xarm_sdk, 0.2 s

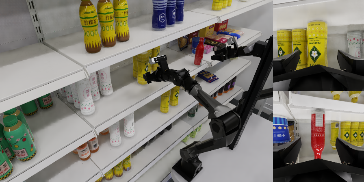R 239 -225 397, 89 27 -37, -29 96 1, 77. L 337 227 399, 89 -18 -41, 20 98 1, 82. Camera -262 885 928, 60 -55 -58, -68 -74 0
right.set_servo_cartesian([238.9, -225.5, 397.1, 178.1, 68.5, -165.0])
right.set_gripper_position(784)
left.set_servo_cartesian([336.9, 226.8, 399.3, 178.1, 65.8, 166.6])
left.set_gripper_position(831)

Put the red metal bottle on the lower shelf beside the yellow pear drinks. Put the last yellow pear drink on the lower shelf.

right.set_servo_cartesian([244.1, -223.4, 394.8, 179.6, 67.6, -163.1])
right.set_gripper_position(785)
left.set_servo_cartesian([339.7, 224.7, 400.2, 178.0, 66.8, 166.4])
left.set_gripper_position(838)
